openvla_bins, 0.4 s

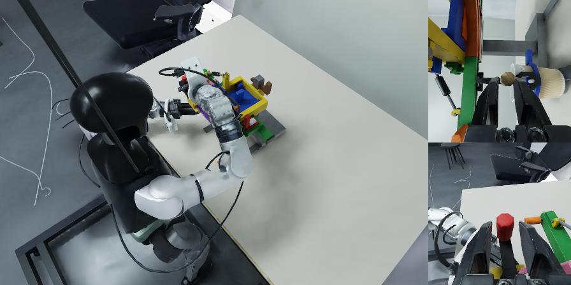R -84 -181 790, -45 -48 76, 87 -42 26, 28. L -54 -111 903, 100 2 -2, 1 53 85, 15. Camera 824, 0 -52 -85

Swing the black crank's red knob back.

129 128 129 127 128 128 86 138 140 121 128 128 128 31
